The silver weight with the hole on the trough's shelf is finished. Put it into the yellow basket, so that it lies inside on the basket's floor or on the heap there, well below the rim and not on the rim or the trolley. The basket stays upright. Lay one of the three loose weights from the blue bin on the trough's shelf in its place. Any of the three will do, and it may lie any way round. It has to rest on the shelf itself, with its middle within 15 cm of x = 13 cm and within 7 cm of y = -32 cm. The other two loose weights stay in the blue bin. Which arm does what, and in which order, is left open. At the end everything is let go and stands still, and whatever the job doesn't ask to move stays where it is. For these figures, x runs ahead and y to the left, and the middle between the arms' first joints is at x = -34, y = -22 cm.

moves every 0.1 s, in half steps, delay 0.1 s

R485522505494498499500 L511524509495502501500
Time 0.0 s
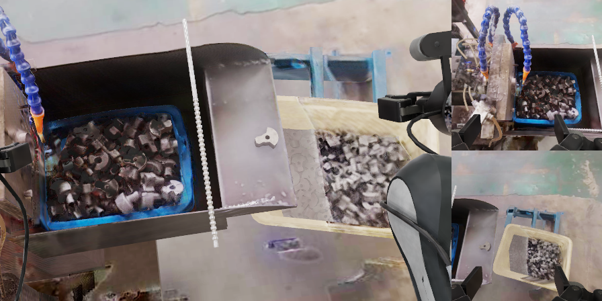C571 R570689333494587549599499514089e571648182 L418689311494587548599499515090e454648165

R472544511488496497500 L521550520487506502500
R456564518486496496500 L532572528485508502500
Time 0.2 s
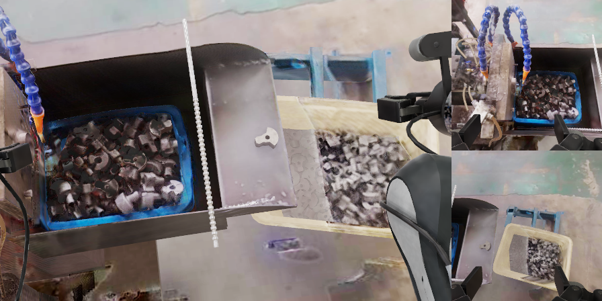C571 R570689333494587548599499514089e571648182 L418689311494588548599499515090e454648165

R448574525484496495500 L537584539485508502500
R443578529486498496500 L540588543486506501500
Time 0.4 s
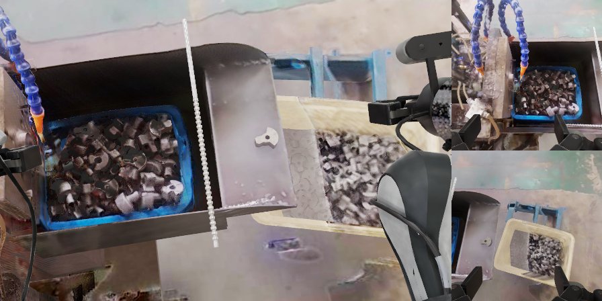C571 R567695333494590544599498517089e572645184 L420695313494590544599500513090e453645167

R458554524491500499500 L530562532490504501500
R456554523491500499500 L530560532491502499500
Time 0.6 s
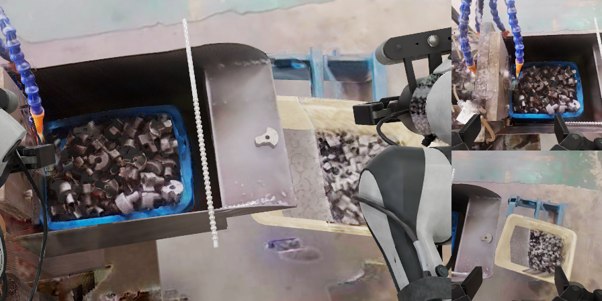C571 R563701335496591541598496519089e572642188 L423702315494591540599502510090e452641171

R453556523490500501500 L534562532491502499500
R445564525490500501500 L539574535489502498500
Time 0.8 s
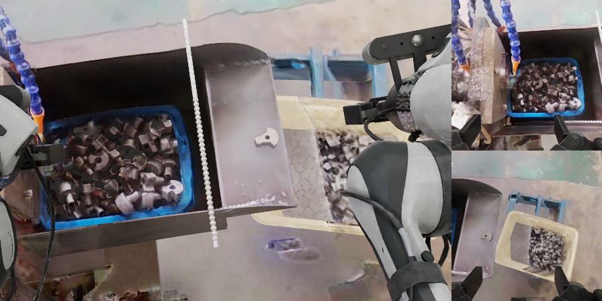C571 R561705336496592538598496519089e572639191 L424706317494592538600502509090e451638175

R440574527488500500500 L545584538489504498500
R440578527488500500500 L546588539488504497500
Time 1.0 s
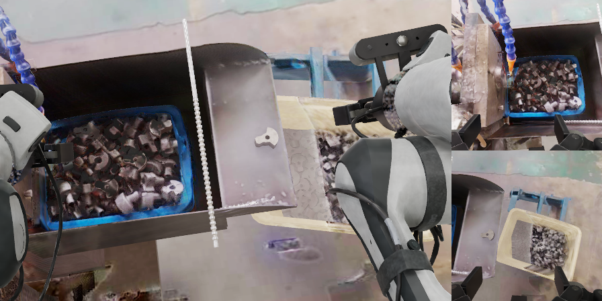C571 R558710337497593536598496521089e572636195 L426712319494593536600503507090e450635178

R440580527487500502500 L545590541488504497500
R441580528487500502500 L544590540486504496500
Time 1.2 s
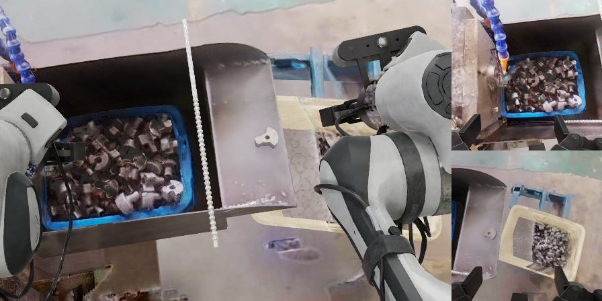C571 R554716339497594533598495522089e572633200 L429718322495594533600504505090e449632184

R441580528487500502500 L544590540486502496500
R441580528487500502500 L544588540486502496500
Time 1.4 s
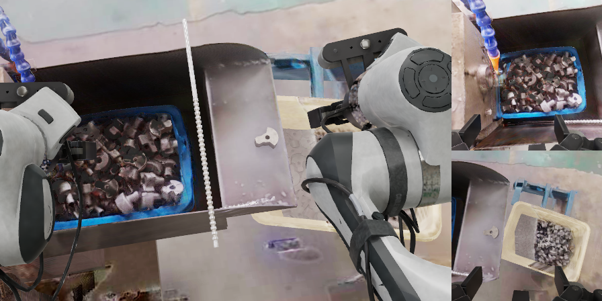C571 R552720340497595530597495523089e571630205 L431723323495595530600504504090e448629189

R453554523490502501500 L534560532490500497500
R453552523490502501500 L535558535490502497500
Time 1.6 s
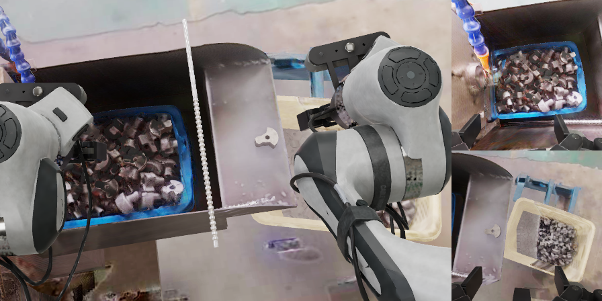C571 R548728341498596527597495524089e570626212 L434732325496596526600504502090e447625198

R451552527490500501500 L536560538490502497500
R445562530489500503500 L539570540490502497500
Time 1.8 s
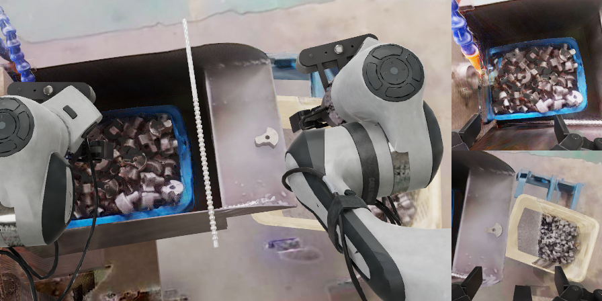C571 R546732342499597524597495525089e569624218 L436737327496597523600504501090e446623204

R454548526492502502500 L533554534492500498500
R451554527489502503500 L535562535490500497500
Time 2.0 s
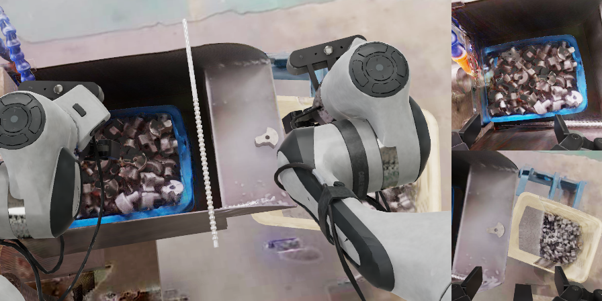C571 R543737343499598522596495526089e568623223 L438742329496598521600504499090e446622210

R450560528489500503500 L536568538490502497500
R445568530489500503500 L539578540489502496500
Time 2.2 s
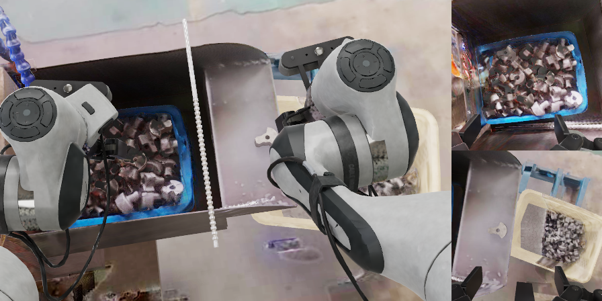C571 R541741344499598519596496527089e567621229 L439746330497598519600504498090e446621217

R454552526492502502500 L532560533490500497500
R454558526490502501500 L532566533490500497500
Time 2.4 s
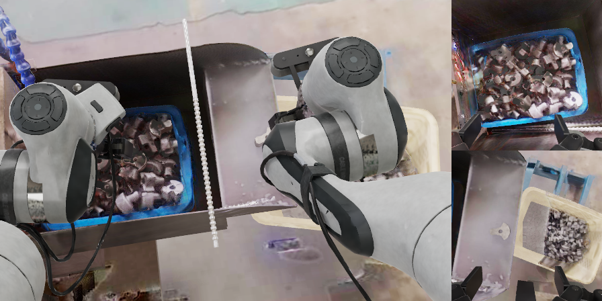C571 R538746345499599517596496528089e566621235 L441752332497599516600503496090e445620224

R454562526490500501500 L532570536490502497500
R453572528488500500500 L536578538489502498500
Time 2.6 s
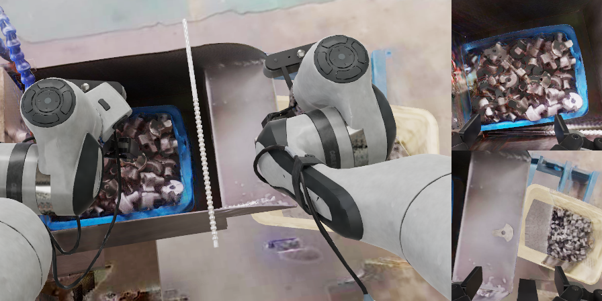C571 R535750346499599514596497528089e564620242 L443757333498599513600503495090e445620231

R452582530488500500500 L536588538488502497500
R454588531488498497500 L536594538488504497500
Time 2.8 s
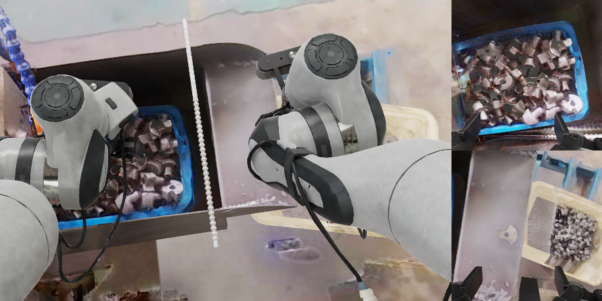C571 R533754346499599512596498529089e563620246 L444760334498599512600502494090e445621236

R455590532488498497500 L533598538487504499500
R465564528492500498500 L524572533491502499500
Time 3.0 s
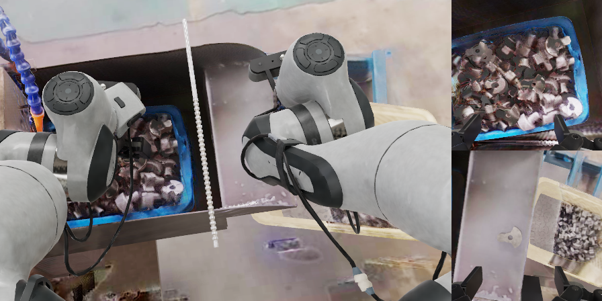C571 R530762347499600507595499530089e562622256 L447769336499600507600501493090e445623247

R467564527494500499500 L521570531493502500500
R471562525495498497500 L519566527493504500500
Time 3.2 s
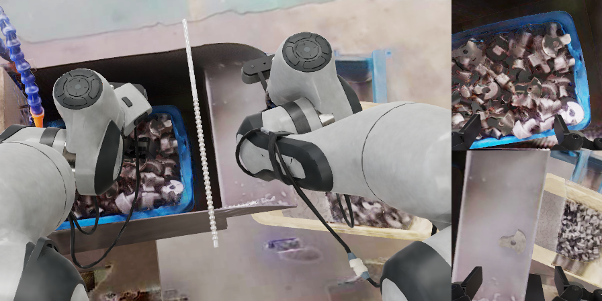C571 R528766348499600504595500530089e560623263 L449774338500600504600500492090e445625253

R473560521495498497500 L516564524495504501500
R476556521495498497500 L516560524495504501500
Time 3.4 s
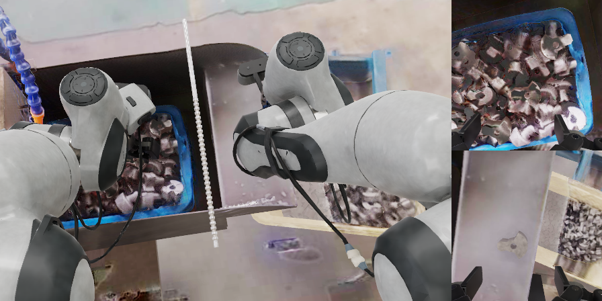C571 R526772349499600502595500531089e559625269 L450780339500600502600500491090e444628260

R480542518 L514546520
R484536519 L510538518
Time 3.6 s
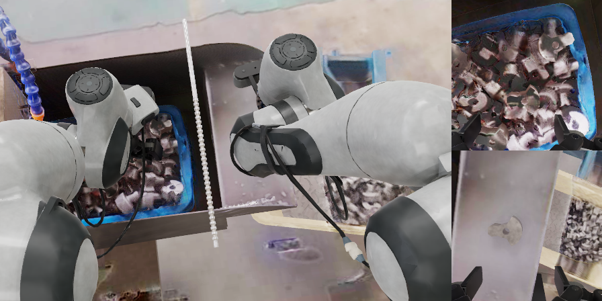C571 R525776349500600500595500532089e558627274 L451784340501600500599499489090e444630264

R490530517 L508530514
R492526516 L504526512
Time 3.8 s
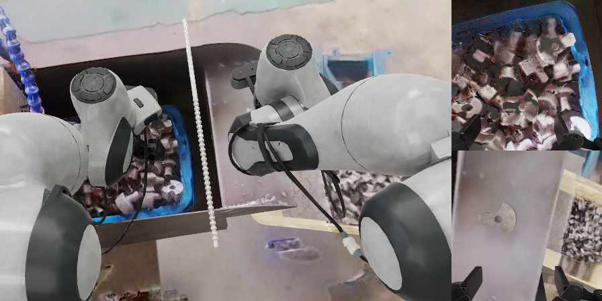C571 R524779350500600499595501532089e558628277 L452787341501600499599499489090e444632268

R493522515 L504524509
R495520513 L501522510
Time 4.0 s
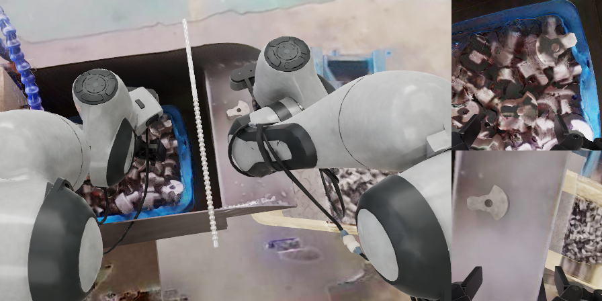C571 R523781350500600499595501532089e558629279 L452789341501600499599499489090e444633269

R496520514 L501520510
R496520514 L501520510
